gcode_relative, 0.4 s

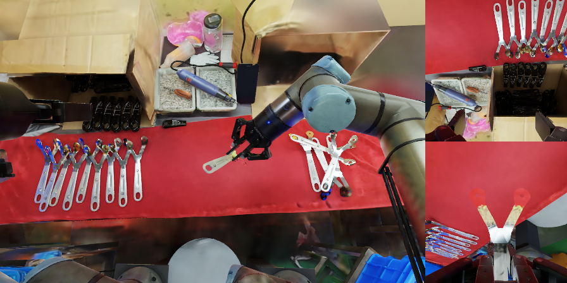R 378 -50 188, -36 61 -70, -80 -59 -10, 19. L 375 273 429, 49 -3 -87, 2 100 -2, 88. Camera 177 -1 788, 37 2 -93, 2 -100 -1

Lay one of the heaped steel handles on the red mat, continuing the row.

T1 G91 G1 X-8.1 Y22.7 Z10.7 A1.2 B5.1 C-1.9 S0.5
